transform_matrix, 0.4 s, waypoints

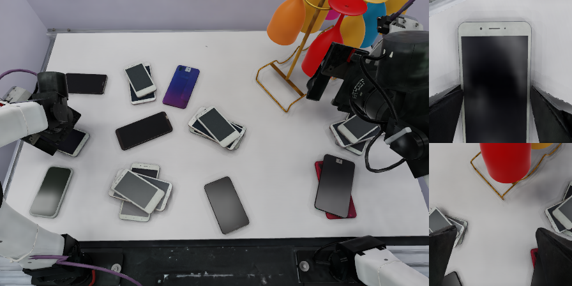R 316 -250 271, 85 -2 -53, -14 -97 -18, 90. L 343 429 20, 24 63 -74, 93 -36 0, 78. Camera -5 -6 704, 42 -1 -91, -1 -100 1
right matrix: 0.508 -0.137 0.851 0.316 -0.227 -0.974 -0.021 -0.250 0.831 -0.182 -0.525 0.271; gripper: 0.090
left matrix: 0.270 0.932 0.243 0.343 0.685 -0.363 0.632 0.429 0.677 -0.005 -0.736 0.020; gripper: 0.078

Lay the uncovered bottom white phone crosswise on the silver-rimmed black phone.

right matrix: 0.507 -0.137 0.851 0.316 -0.227 -0.974 -0.021 -0.250 0.831 -0.183 -0.525 0.271
left matrix: 0.268 0.932 0.245 0.342 0.685 -0.363 0.632 0.427 0.678 -0.002 -0.735 0.049; gripper: 0.038
